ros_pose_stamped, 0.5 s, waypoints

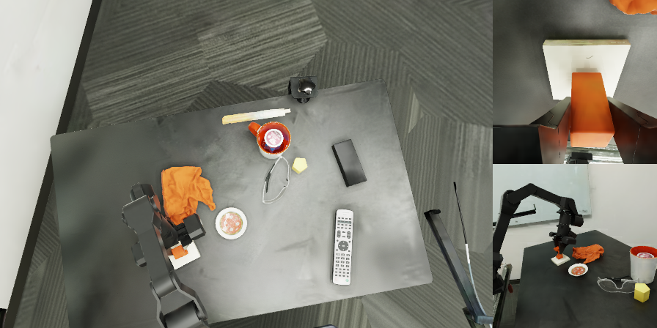R 307 79 54, -40 -10 -91, 25 -97 0, 26. Camera 301 -119 1211, 16 -3 -99, -22 -97 -1
pose: {position: {x: 0.3066, y: 0.0789, z: 0.0539}, orientation: {x: 0.970, y: 0.121, z: -0.210, w: 0.027}}
gripper: {position: 0.0262}

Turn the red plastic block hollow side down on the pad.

pose: {position: {x: 0.3057, y: 0.0785, z: 0.0667}, orientation: {x: 0.992, y: 0.124, z: -0.020, w: 0.001}}
gripper: {position: 0.0203}
